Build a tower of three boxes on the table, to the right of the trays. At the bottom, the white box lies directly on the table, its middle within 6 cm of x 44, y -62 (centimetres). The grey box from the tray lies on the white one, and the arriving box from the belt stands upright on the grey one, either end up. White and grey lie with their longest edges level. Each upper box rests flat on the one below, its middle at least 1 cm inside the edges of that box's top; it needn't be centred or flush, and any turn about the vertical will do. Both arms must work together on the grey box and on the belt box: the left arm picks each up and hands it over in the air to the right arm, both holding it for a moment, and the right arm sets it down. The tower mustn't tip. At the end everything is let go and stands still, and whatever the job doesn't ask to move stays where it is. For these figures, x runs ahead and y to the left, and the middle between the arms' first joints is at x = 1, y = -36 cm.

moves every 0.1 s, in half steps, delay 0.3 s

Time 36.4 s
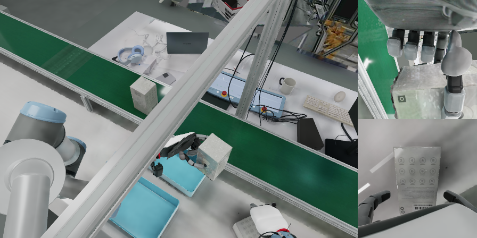C555 R581786315499600500462500592100 L522725363584500446554501584084

R498500501
R492498503501506504500
R483492508502510509500
R470486513502516516500
R456480521505524524500
R443472528507530532500
R431464534509536538500
R423454540510540547500
R415444546512544553500
R411434552514548559500
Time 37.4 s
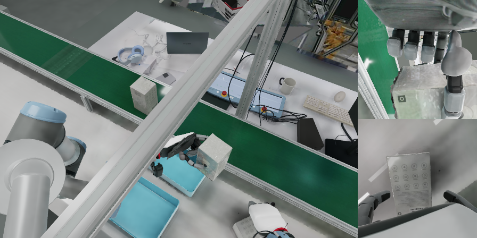C555 R577784317490600502471495596100 L522726363584501446554501584084

R408424557516550565500
R407414560519554568500
R410404560520554573500
R413394560522554576500
R420386560524554579500
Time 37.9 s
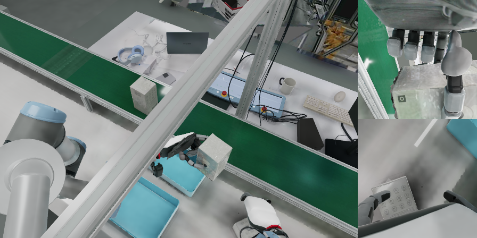C555 R564775324465593514497484599100 L522726363584501446554500584084

R428378557526554581500
R436372555527552580500
R447368550528550581500
R458366544529548578500
R468368537529544578500
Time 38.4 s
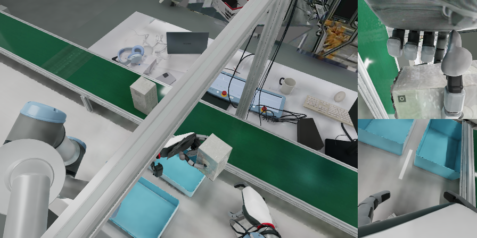C555 R552760333440570537533479592100 L522726363584500446554501584084

R477370530529542576500
R485376524528538571500
R493386518526534565500
R500396513526530558500
R503408508523526550500
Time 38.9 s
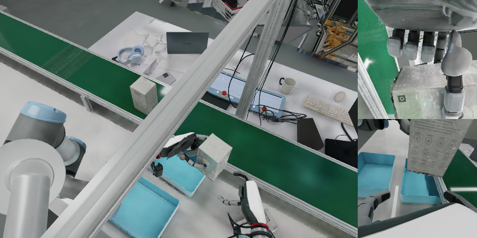C555 R545740340430536562561486578100 L522726363584500446554500584084

R505422504521522544500
R506438501516516535500
R506454501512512526500
R504472499508508517500
R502484499504504509500
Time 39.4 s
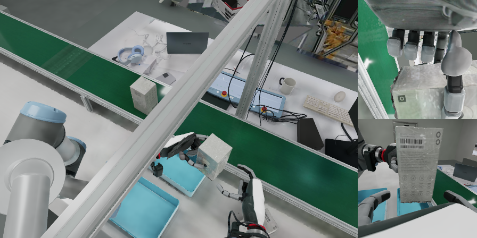C555 R545725342434507575575497566100 L522726363584500446554500584084

R500490500
R499494498
hold
hold
hold
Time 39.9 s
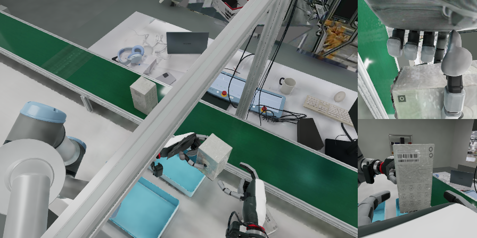C555 R546721342437498578578501563100 L522726363584500446554500584084

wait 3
R493502508
R484502515
R480502520
R475504524
R477502522
R478502521
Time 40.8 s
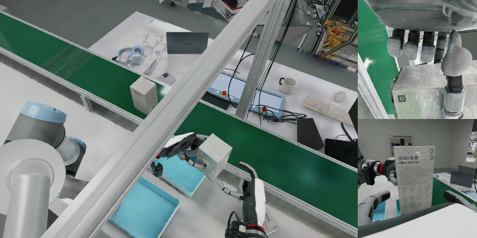C555 R545720342437497578578501563100 L522726363584500446554500584084

R480500520
R482500519
R482500519
R480500520
R486500521
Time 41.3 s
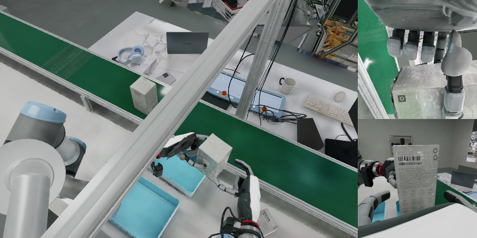C555 R541720345437497578578501563100 L522726363584500446554500584084

R492500519
R499500518
R505502516
R500500517499496498500
R496500518499492498500
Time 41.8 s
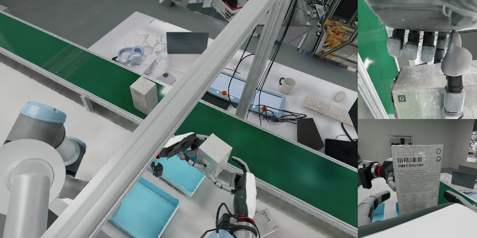C555 R539720348437497578578501563100 L522726363584500446554500584084

R490500517500488500500
R489500516500488500500
R491502514500488500500
R491502512500488500500
R491502512502488499500
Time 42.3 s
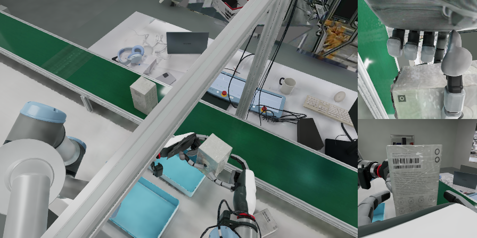C555 R538720350435498576576501565100 L522726363584500446554500584084

R493502510500490497500
R493500510500490497500
R494500509499492498500
R496500508500492500500
R495502506500494500500
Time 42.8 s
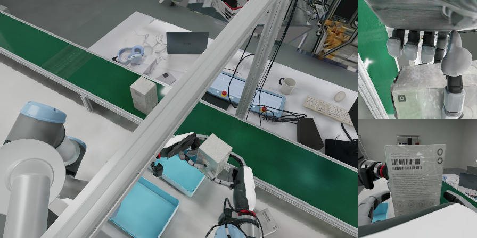C555 R536720352431497572572501570100 L522726363584500446554500584084

R496502505500494500500
R496502505500494500500
R498502507500494500500
R498502507500494500500
R498504507499494498500
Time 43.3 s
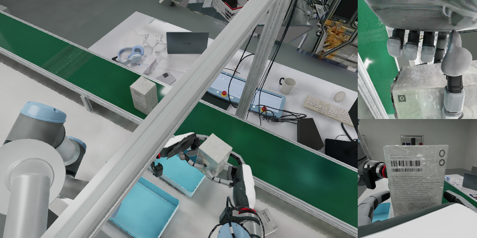C555 R535720353428497569569501572100 L522726363584500446554500584084

R496504508499494498500
R496504508499494498500
R496502508500494500500
R498502507
R498502504
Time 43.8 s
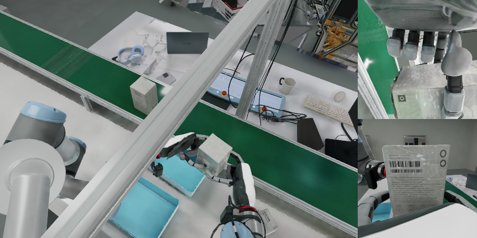C555 R534720354425498567567501575100 L522726363584500446554500584084

hold
hold
R503502500
R504502502
R504502502
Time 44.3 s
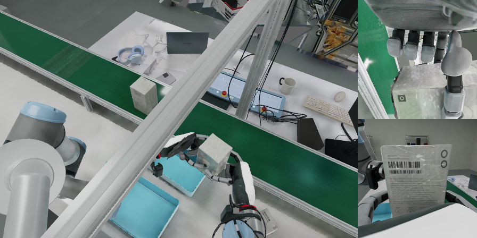C555 R533720355424497565565501576101 L522726363584500446554500584084

R503502500
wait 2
R500500500500498500460
R500500500500498500460
R500500500500498500460
R500498500502500499460
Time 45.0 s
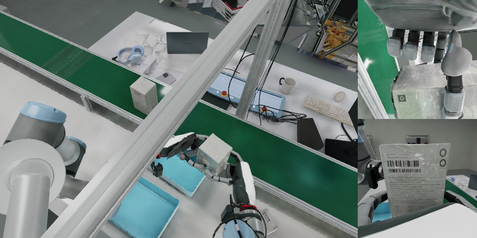C555 R534720355424498565565501576095 L522725363584500446554500584084

R500498500502500499460
R500498500500500500460
hold
hold
hold
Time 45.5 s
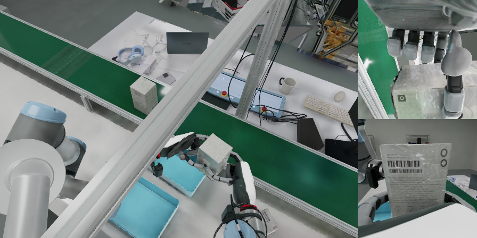C555 R534720355423498564564501577083 L522725363584500446554500584085

hold
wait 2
L500500500502500499527
L500500500502500499527
L500500500500500500524
L498502501500500500507
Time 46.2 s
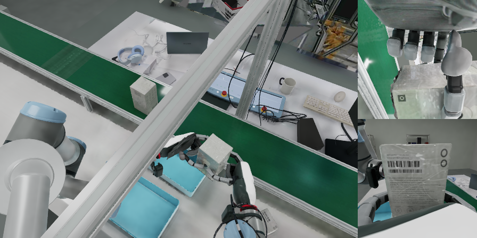C555 R534721355423498564564501577083 L522725363584500446554501584084

L498502501500500500505
hold
hold
L490500507
L480500513
L472500519
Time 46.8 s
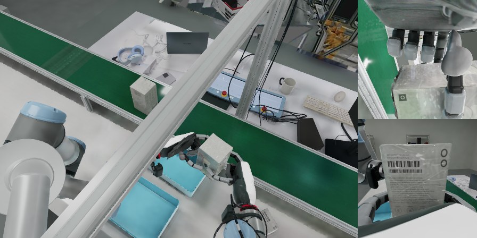C555 R534720355424498564564501576083 L522725363584500446554500584098

L475498516
L472498519
L472498519
L470498520
L472498519
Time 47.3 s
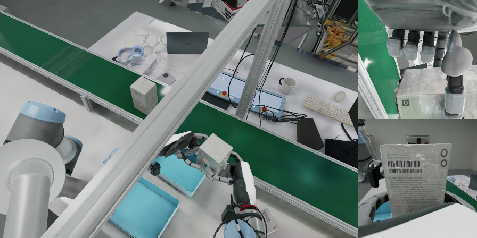C555 R534720355424498564564501577083 L519726365584500446554500584098

L473496518
L476496518
L478494517
L479494516
L481494514
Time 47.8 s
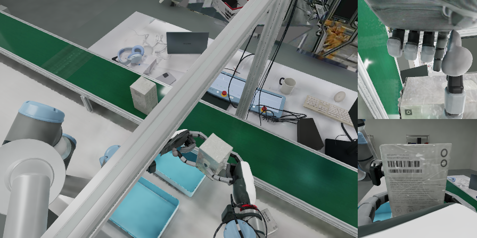C555 R534720355424498564564501577083 L515726367584500446554500584098

L481494512
L487496510
L483488510
L480480513
L476474515
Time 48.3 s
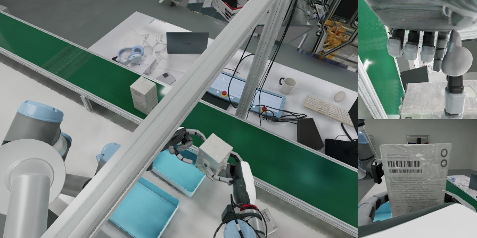C555 R534720355424498564564501577084 L512725369584500446554500584098

L481478514
L486484511
L492490506
L495494504
L498496501
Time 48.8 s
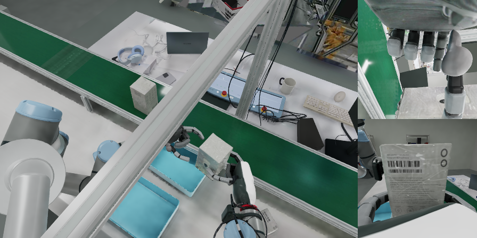C555 R534720355424498564564501577084 L509723371584500446554500584098

hold
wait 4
R500504500500500497490
R500510497498498491490
R502522493497494482490
R506536488494490472490
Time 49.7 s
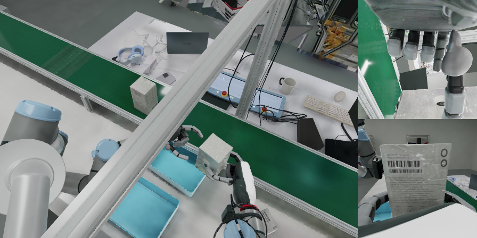C555 R534720355424498564564501577084 L508722372584500446554500584098

R511552482490486460490
R518566474489482448490
R525580466487478440490
R534592459484474429490
R543602450482468423490
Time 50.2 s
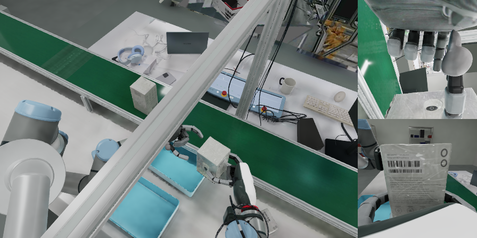C555 R534724353421507561561496579084 L508722372584500446554500584099

R554608442480464417490
R568614434480462413490
R579614426480458410490
R592614419480456407490
R601608414480454407490
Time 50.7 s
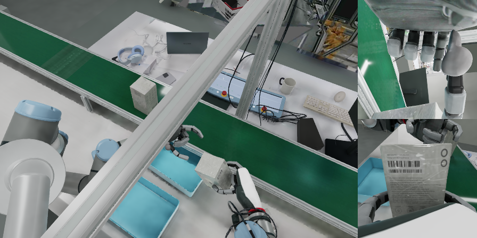C555 R539739347422541548545484588084 L508721372584500446554500584099

R610602410480452407490
R615592411483450410490
R618582411482450413490
R620572413483450418490
R616560418485452424490
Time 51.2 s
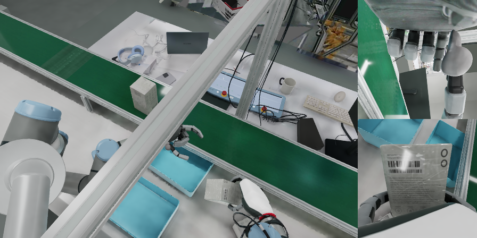C555 R552756335443578525514479597084 L508721372584500446554500584099

R611550424487454430490
R603540430488458437490
R593530440489462446490
R578524451491466454490
R563516460494472465490
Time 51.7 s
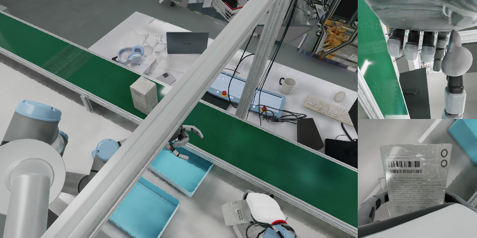C555 R568767322476597507482488598084 L508722372584500446554500584099

R547510472495480474490
R530506483498488484490
R518502491498494491490
R512500496499496496490
R507498500
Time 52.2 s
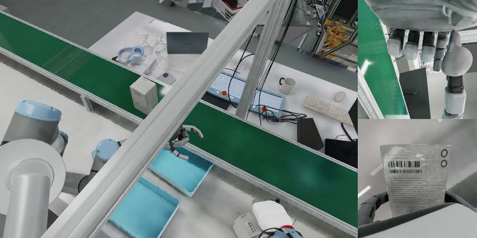C555 R579770314498600500464499593084 L508722372584500446554500584099

R506498501
R504498502
hold
hold
hold
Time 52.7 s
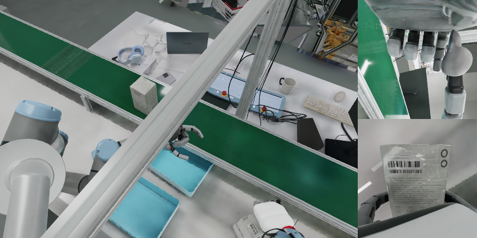C555 R581770313501600500462500592084 L508722372584500446554500584099

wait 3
R497508500
R497514500
R497518500
R499522498
R500522497
R500522497
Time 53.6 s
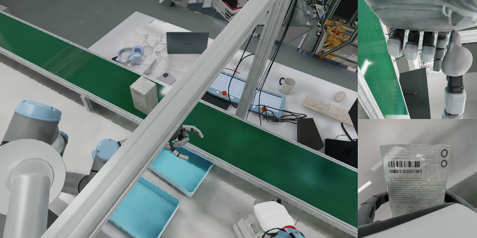C555 R581771314501600500462500592084 L508722372584500446554500584099

R500520497
R499518498
R499516498
R499516498
R498514497
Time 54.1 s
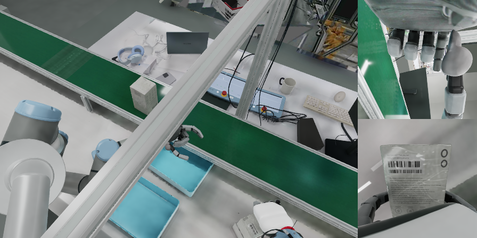C555 R581774314501600500462500592084 L508722372584500446554500584099

R498512497
R499512496
R500510497
R500510497
R500510497
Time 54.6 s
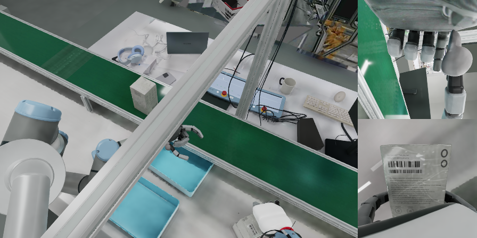C555 R581776314501600500462500592084 L508722372584500446554500584099

R499510498
R499510498
R499512498
R499512498
R499512496
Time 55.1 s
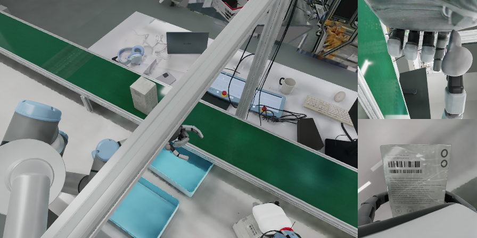C555 R581777314501600500462500592084 L508722372584500446554500584099

R499510496
R499508496
R499506498
R499504498
R499504498
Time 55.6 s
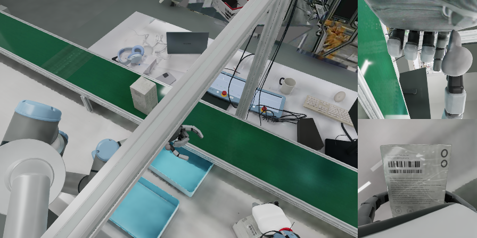C555 R581778314501600500462500592084 L508722372584500446554500584099

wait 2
R499502498500500500529
R499502498500500500529
R500502497500500500525
R502500499500500500508
R500498500500500500505
